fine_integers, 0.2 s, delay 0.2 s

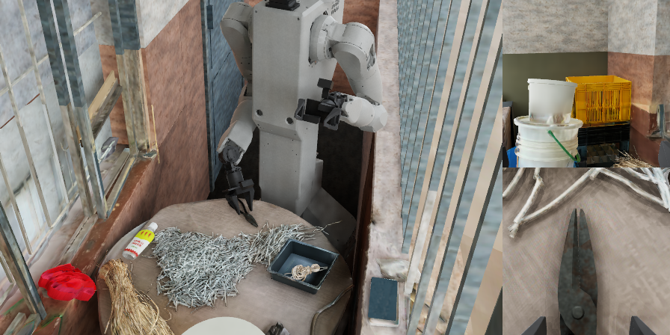R 309 -29 30, 36 51 -78, 83 -56 1, 48. L 363 226 508, 97 0 23, 0 -100 0, 89. Camera 1737 765 1336, -73 -39 -56, -47 88 0
30889,-2927,2965,-23871,-12794,-8460,4781,36302,22612,50772,19512,-24,24618,8912

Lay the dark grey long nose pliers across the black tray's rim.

30863,-2483,1253,-23894,-12840,-8345,3786,36307,22636,50765,19513,-14,24620,8912
